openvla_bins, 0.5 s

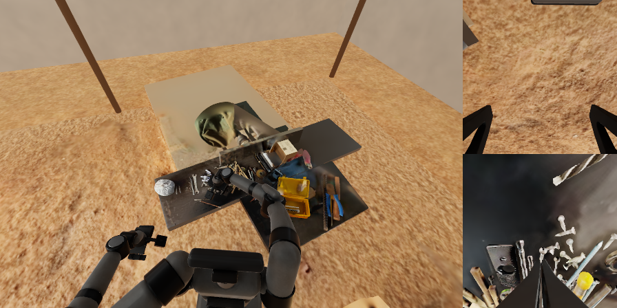R -71 207 1222, 3 56 83, -88 -37 29, 1. L -375 407 909, -1 63 78, -6 78 -63, 89. Camera 1102, 1 -64 -77

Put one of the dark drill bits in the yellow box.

126 137 127 128 128 128 0 128 128 128 128 128 128 253
